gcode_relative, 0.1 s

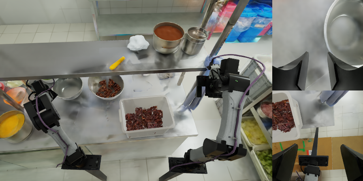R 277 -339 450, 51 1 -86, 0 -100 -2, 87. L 401 588 161, 55 43 -72, 78 -58 24, 37. Camera -162 16 1117, 56 -1 -83, 2 -100 3

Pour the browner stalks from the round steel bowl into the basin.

M2
